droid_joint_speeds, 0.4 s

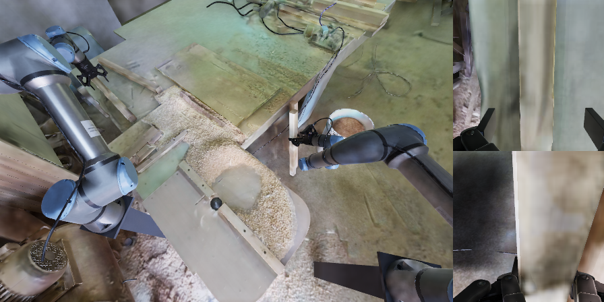R joints -66 -189 -61 29 117 -23, 734 -225 -342, 43 68 -59, 85 -53 0, 42. L joints -47 -140 -60 -70 90 -16, 670 970 53, 0 0 -100, 84 -54 0, 87. Camera -21 -56 716, 47 21 -86, 22 -97 -11

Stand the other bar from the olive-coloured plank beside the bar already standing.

[0.07, -0.08, 0.21, -0.14, -0.06, 0.03, 0.77, 0.00, 0.00, 0.00, 0.00, 0.00, 0.00, 0.00]
